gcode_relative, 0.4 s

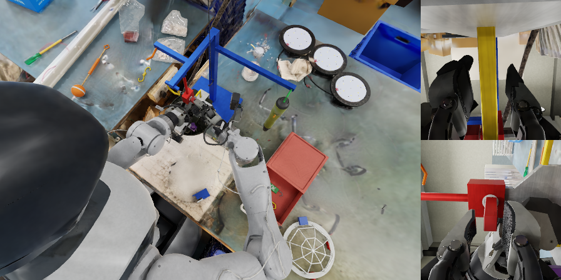R 454 32 312, 22 98 1, 4 0 -100, 27. L 455 73 248, 87 2 -50, -3 100 -1, 30. Camera 190 -218 992, 25 18 -95, 58 -81 0

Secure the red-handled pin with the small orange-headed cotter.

T1 G91 G1 X-15.5 Y-62.7 Z-6.3 A0.0 B0.0 C0.0 S28.0
T2 G91 G1 X-42.7 Y-2.7 Z-1.2 A-9.7 B-3.0 C-8.8 S30.4
